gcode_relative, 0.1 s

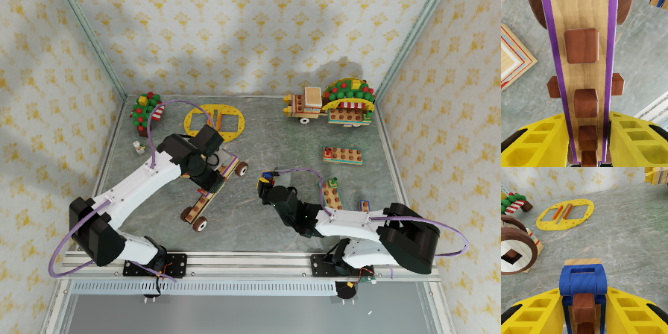R 250 -62 127, 85 32 -41, 23 -94 -26, 31. L 217 116 180, 14 -20 -97, -62 -78 7, 31. Camera -165 3 954, 49 -1 -87, 0 -100 1

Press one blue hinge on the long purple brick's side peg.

T1 G91 G1 X-7.3 Y5.4 Z1.6 A-1.4 B-2.4 C3.0 S0.0
T2 G91 G1 X0.0 Y0.0 Z0.0 A0.0 B0.0 C0.0 S0.0
